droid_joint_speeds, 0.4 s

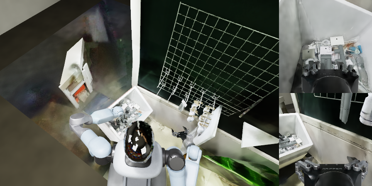R joints -110 78 71 135 17 -32 -40, 300 -325 556, 78 23 -58, 27 -96 -2, 104. L joints -1 -42 67 -95 -73 33 -24, 526 154 373, 49 -17 -85, -63 -75 -21, 56. Camera -115 -4 1821, 51 2 -86, 7 -100 1

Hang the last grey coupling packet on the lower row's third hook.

[0.00, 0.00, 0.00, 0.00, 0.00, 0.00, 0.00, 0.00, -0.10, -0.04, 0.16, 0.08, -0.11, -0.05, 0.00, 0.45]
